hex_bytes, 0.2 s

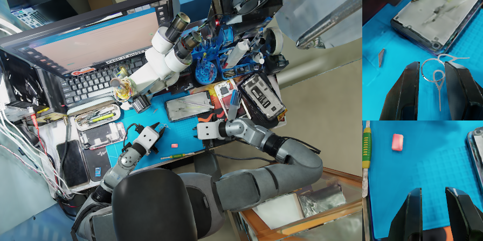R 64 806 -12, -73 68 -9, -7 6 100, 18. L -57 812 6, 56 54 63, 75 -1 -66, 19. Camera 851, 2 100 4, 100 -2 0

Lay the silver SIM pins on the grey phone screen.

80464686B86B91A7BCC848C094592873A7E587CEFB
